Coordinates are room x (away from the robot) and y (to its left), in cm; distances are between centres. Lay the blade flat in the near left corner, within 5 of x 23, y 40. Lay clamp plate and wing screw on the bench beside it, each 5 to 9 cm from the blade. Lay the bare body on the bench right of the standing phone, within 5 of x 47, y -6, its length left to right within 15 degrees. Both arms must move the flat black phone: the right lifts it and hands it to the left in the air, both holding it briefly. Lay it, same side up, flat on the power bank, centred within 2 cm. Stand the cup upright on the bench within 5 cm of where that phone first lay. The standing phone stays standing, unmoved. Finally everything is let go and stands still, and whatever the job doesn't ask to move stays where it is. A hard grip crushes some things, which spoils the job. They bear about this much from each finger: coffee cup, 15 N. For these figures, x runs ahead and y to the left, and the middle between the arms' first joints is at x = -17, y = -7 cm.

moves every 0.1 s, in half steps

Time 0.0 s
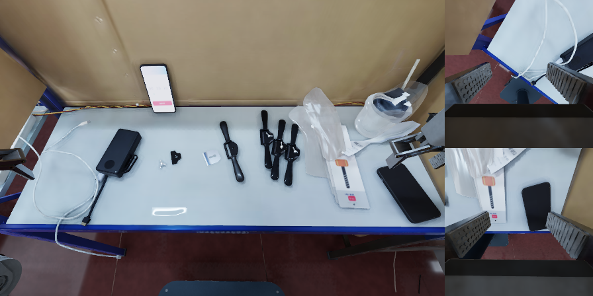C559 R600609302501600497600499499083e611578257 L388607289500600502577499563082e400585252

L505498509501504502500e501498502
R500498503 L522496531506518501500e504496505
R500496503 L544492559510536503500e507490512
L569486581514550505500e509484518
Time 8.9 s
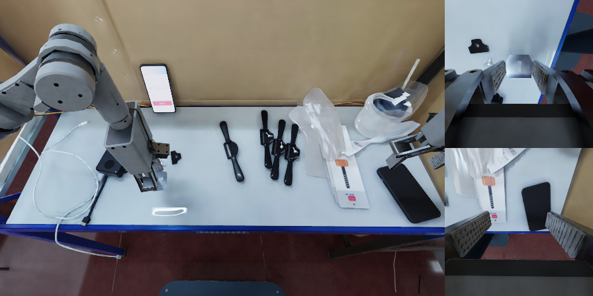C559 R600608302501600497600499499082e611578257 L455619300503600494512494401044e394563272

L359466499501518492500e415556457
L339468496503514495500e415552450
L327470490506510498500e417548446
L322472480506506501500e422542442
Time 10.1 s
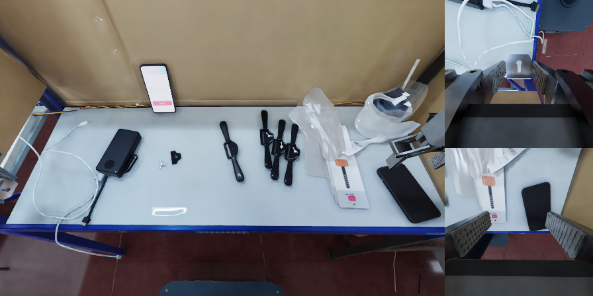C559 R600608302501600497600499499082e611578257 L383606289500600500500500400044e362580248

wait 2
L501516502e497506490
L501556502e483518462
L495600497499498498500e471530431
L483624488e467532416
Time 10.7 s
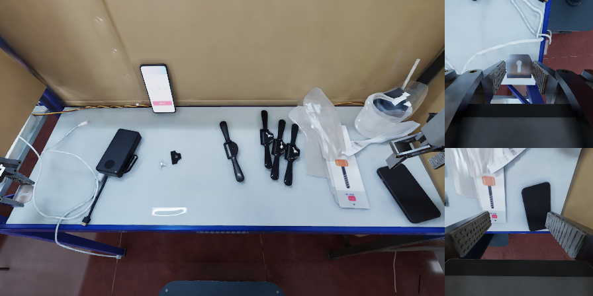C559 R600608302501600497600499499082e611578257 L383621290502600501500501400044e358583240

L478618482498500504500e471526421
L481580479e481516446
L492532486e491506476
L498506497
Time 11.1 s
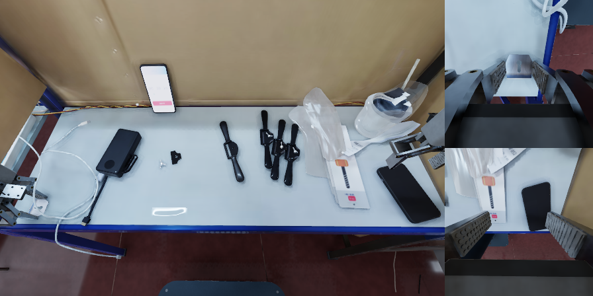C559 R600608302501600497600499499082e611578257 L380635287499600500500500400044e355587229

hold
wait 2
L500500500500500500514
L500500500500500500512
L500500500500500500510
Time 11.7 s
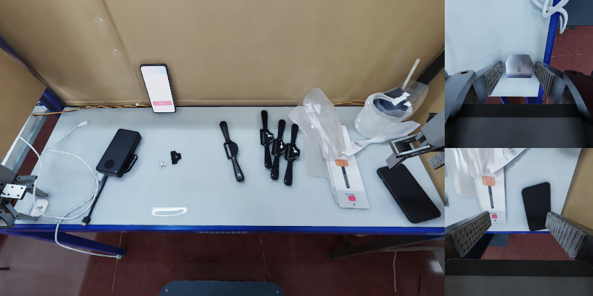C559 R600608302501600497600499499082e611578257 L380635287500600500500500400053e355587229

hold
hold
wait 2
L500488500
L500476500
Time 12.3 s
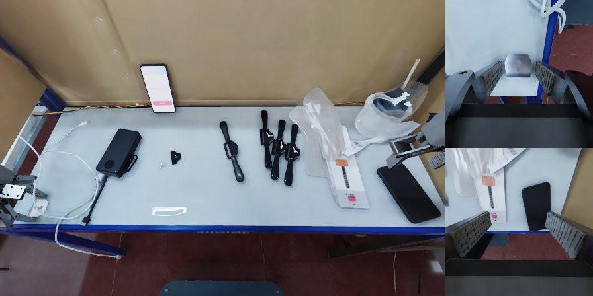C559 R600608302501600497600499499082e611578257 L380634287499600499500499400054e355586231

L504452505
L507430509
L508422514
L508422514
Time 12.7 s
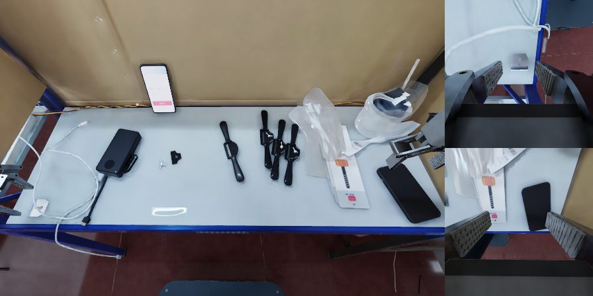C559 R600608302501600497600499499082e611578257 L381619288499600499500499400054e357583239

L508422514
L508422514
L505456509
L502488506
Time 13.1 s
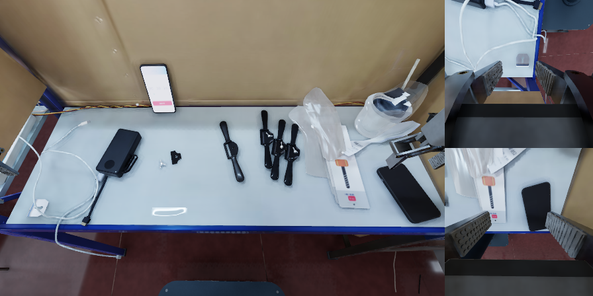C559 R600608302501600497600499499082e611578257 L382607290500600501499501400054e359578248

hold
hold
L509502505500504500500e504500502
L535510518499514498500e515498513
L567518534498528494500e530496525
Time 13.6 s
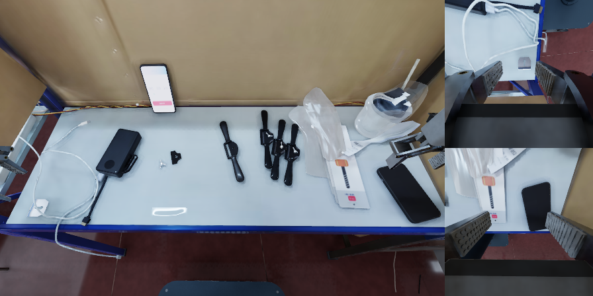C559 R600608302501600497600499499082e611578257 L387609293501600500492500400054e362578251

L597524543497542492500e546492535
L621528550498550494500e560486544
L637532555499556496500e571480551
L647534555500562497500e579474552
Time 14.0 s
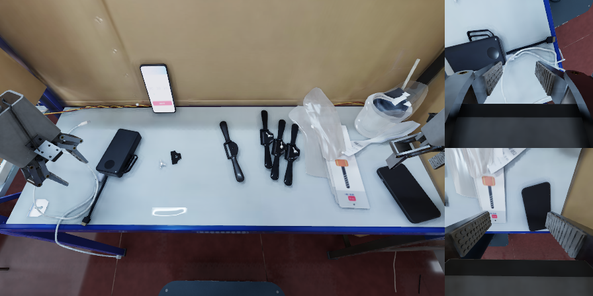C559 R600608302501600497600499499082e611578257 L414616304505600497453500412054e375574260

L650536552502562499500e585468550
L643534550506562501500e587464546
L633532550508562504500e586460542
L619526549511558507500e584458536
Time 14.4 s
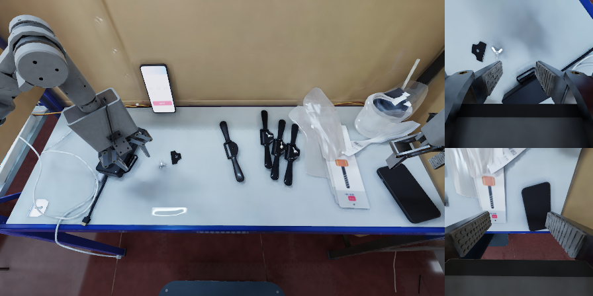C559 R600608302501600497600499499082e611578257 L444623316503600500417502444054e393567269

L599520549513552507500e578458528
L583514544513544507500e569464520
L562510540512536509500e558466516
L543504532511526507500e543474509
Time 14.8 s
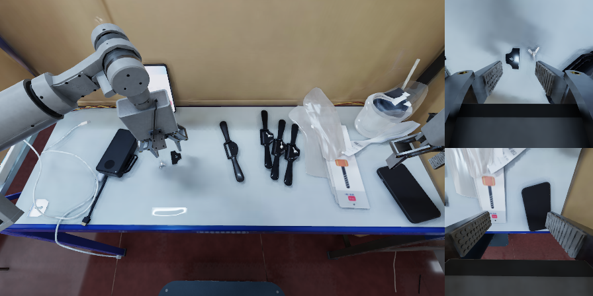C559 R600608302501600497600499499082e611578257 L461627325499600508404501472054e406560273

L523500520507514505500e525484506
L509500505e510494503
hold
hold
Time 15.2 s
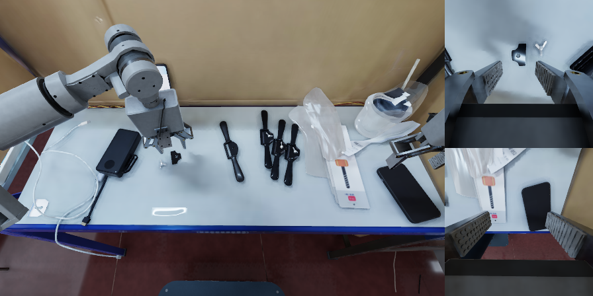C559 R600608302501600497600499499082e611578257 L463627327498599510403500476054e409558274

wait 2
L500510500e500504497
L502532499e501514492
L502534496e503514490
L499518496e501508494
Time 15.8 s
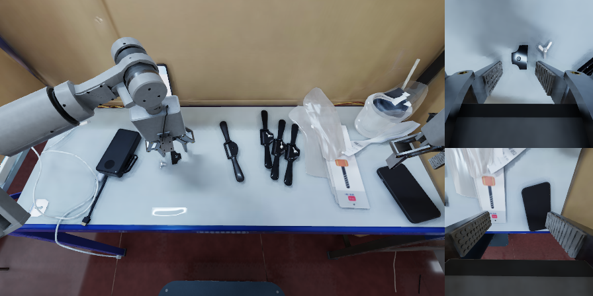C559 R600608302501600497600499499082e611578257 L463631327498599510403500476054e410560273

L499504498
hold
hold
hold
L501502502500498500490
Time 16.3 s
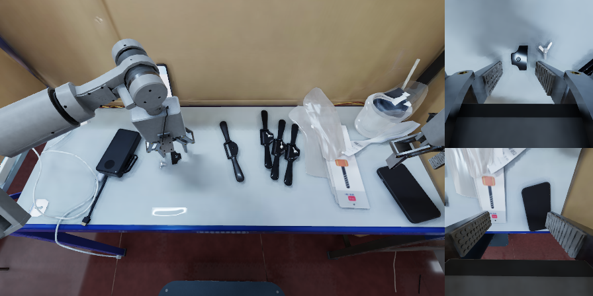C559 R600608302501600497600499499082e611578257 L463632327497599510403500476053e410560273

L501504502500498500490
L502502499500498500492
L502504499
L500506500
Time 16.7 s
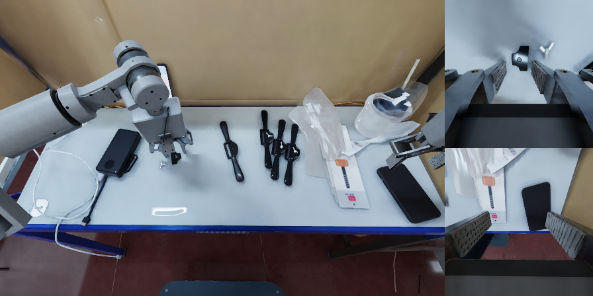C559 R600608302501600497600499499082e611578257 L463632326497599510403500476042e410560273

L500506500e489492506
L500504500e491490507
L495502504
L500504503
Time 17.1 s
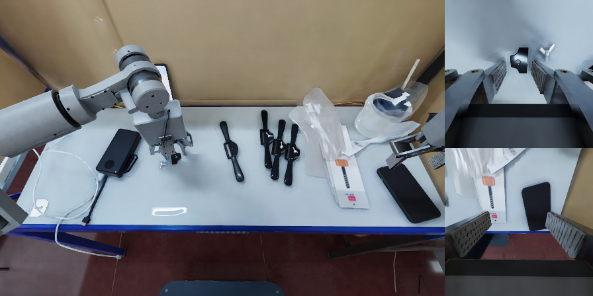C559 R600608302501600497600499499082e611578257 L463634326497599510403500476042e409559273

L500506500
L500506500
L500504500
L500504500
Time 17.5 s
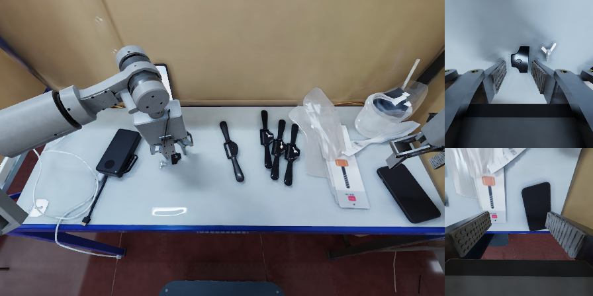C559 R600608302501600497600499499082e611578257 L463634327497599510403500475042e409559273

L500506500e492492506
L500506500e491490507
L500500500
L500500500
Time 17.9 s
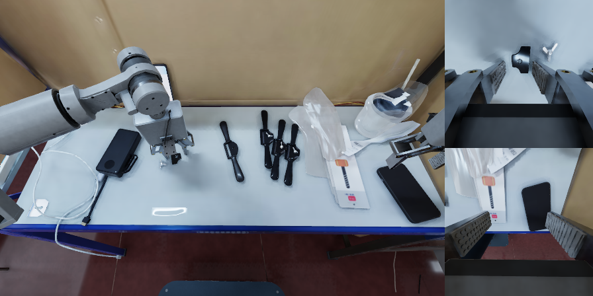C559 R600608302501600497600499499082e611578257 L464634327497599511403500475044e408558274

L498500501
L499498498
hold
L500500500500500500495
L500500500500500500495
L498500501500500500493
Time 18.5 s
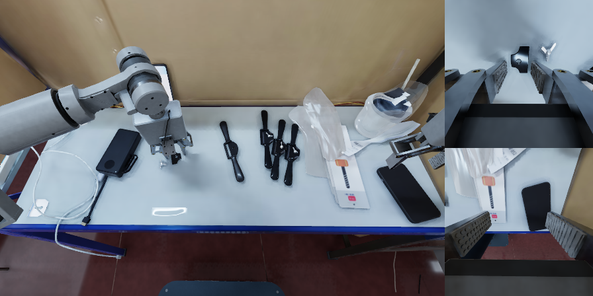C559 R600608302501600497600499499082e611578257 L463634326497599511403500476039e408558274

L500502500500500500493
L500500500500500500493
L500500500500500500493
L502500499500500500493
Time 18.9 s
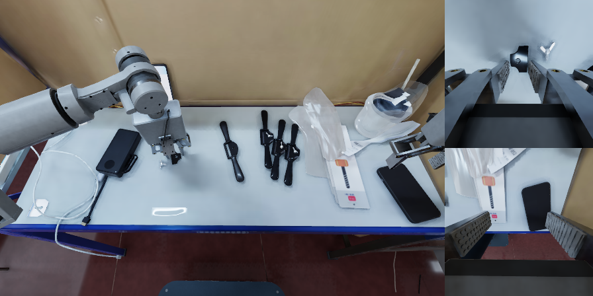C559 R600608302501600497600499499082e611578257 L463634327497599511403500476031e408558274

L502498499500500500495
L503500500500500500493
L502500499500500500493
L500500500500500500495
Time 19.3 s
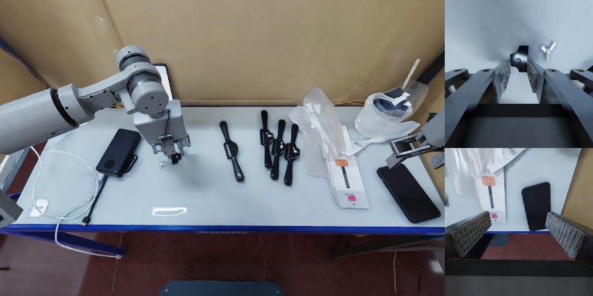C559 R600608302501600497600499499082e611578257 L463634327497599511403500476028e408557274

L500500500500498500495
L500488500500500500507
L500478500
L500460500
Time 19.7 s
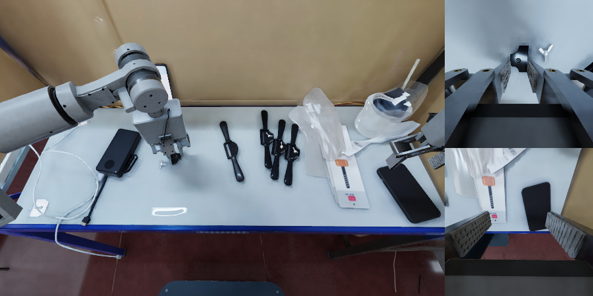C559 R600608302501600497600499499082e611578257 L463631326497599510403499476028e408557275

L501442502
L501464504
L501492504
hold
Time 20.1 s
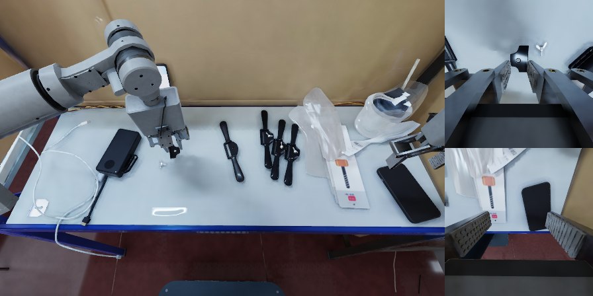C559 R600608302501600497600499499082e611578257 L464625326497599511403500476028e407554276

hold
L496498498499498498500e494504499
L488492491498492497500e486512495
L475484484498484497500e478522492
L461476480498478494500e468534485
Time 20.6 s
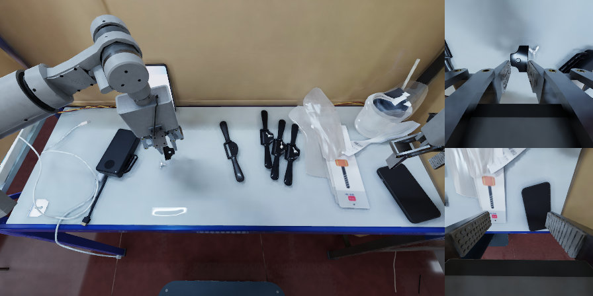C559 R600608302501600497600499499082e611578257 L459623324498600509405501468028e404557275

L442470482498470491500e460544478
L424464484500460490500e456548473
L401462484500452490500e451552467
L377462482500444490500e449552464
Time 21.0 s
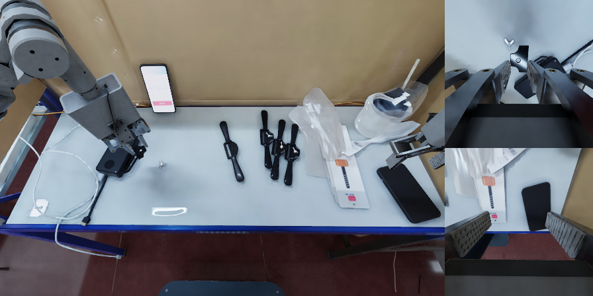C559 R600608302501600497600499499082e611578257 L440614320501600509421507439028e394568269

L359464479501436492500e447552458
L344470470499434493500e449548454
L340478458499432493500e453546453
L346486446499432493500e456542451
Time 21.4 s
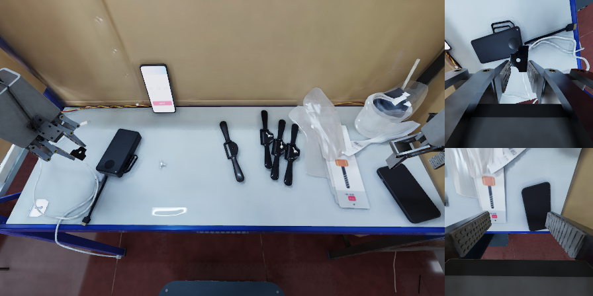C559 R600608302501600497600499499082e611578257 L406608312501599510462510408028e384577260

L361492439498436494500e461534457
L386494442498446497500e469526463
L417498453499460498500e479518473
L452500471499476498500e489512483
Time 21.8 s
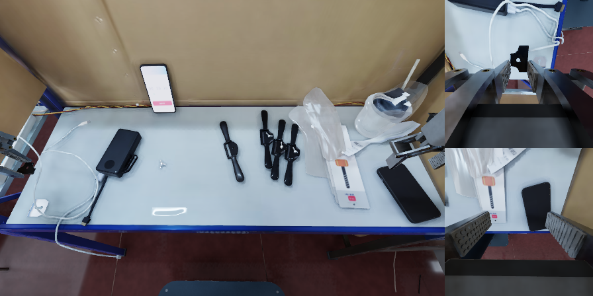C559 R600608302501600497600499499082e611578257 L384607301499600509497509400028e378583253

L483500488499492498500e495504494
hold
hold
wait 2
L501516504e498504494
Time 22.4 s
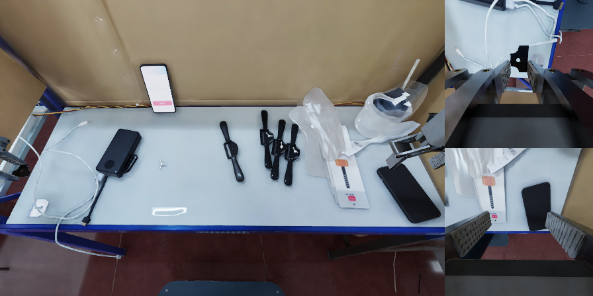C559 R600608302501600497600499499082e611578257 L383607300500600509500509400028e377583251

L500552516494500499500e490512480
L495594519490500500500e480516468
L488618514488500501500e476520460
L482616504488500501500e478518462
